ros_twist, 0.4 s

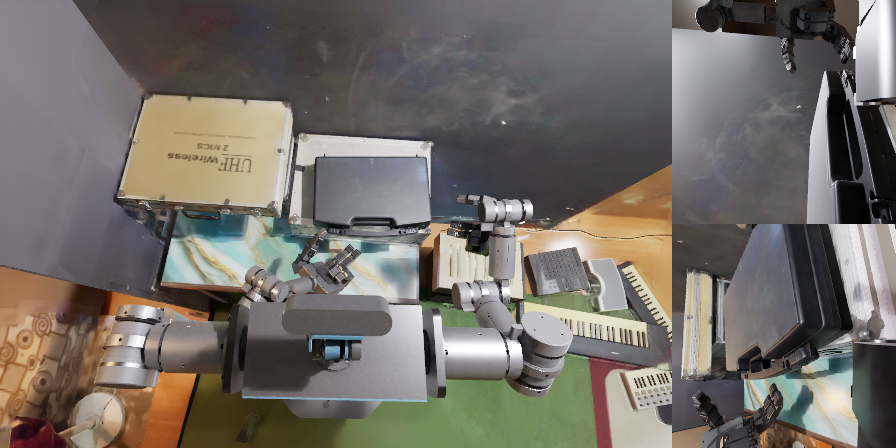R 454 -416 308, 41 90 -14, 62 -16 77, 122, tips -103 -15 160, -181 -145 144, -160 -170 145, -51 -80 43, -35 -101 41. L 343 -8 288, 70 -52 49, -21 -81 -55, 163, tips -105 6 160, -200 183 118, -177 207 118, -47 84 41, -29 104 41. Camera -13 3 1482, 34 0 -94, 2 -100 1

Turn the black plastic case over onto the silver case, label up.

right_twist: {linear: {x: 0.000, y: 0.008, z: 0.002}, angular: {x: 0.21, y: 0.07, z: 0.03}}
right_gripper: {position: 0.121}
right_thumb: {thumb_x: 0.000, thumb_y: 0.000, thumb_z: 0.000}
right_index: {index_x: 0.000, index_y: 0.000, index_z: 0.000}
right_middle: {middle_x: 0.000, middle_y: 0.000, middle_z: 0.000}
right_ring: {ring_x: 0.000, ring_y: 0.000, ring_z: 0.000}
right_little: {little_x: 0.000, little_y: 0.000, little_z: 0.000}
left_twist: {linear: {x: 0.002, y: -0.040, z: 0.002}, angular: {x: 0.08, y: -0.14, z: -0.05}}
left_gripper: {position: 0.162}
left_thumb: {thumb_x: 0.000, thumb_y: 0.000, thumb_z: 0.000}
left_index: {index_x: 0.000, index_y: 0.000, index_z: 0.000}
left_middle: {middle_x: 0.000, middle_y: 0.000, middle_z: 0.000}
left_ring: {ring_x: 0.000, ring_y: 0.000, ring_z: 0.000}
left_little: {little_x: 0.000, little_y: 0.000, little_z: 0.000}
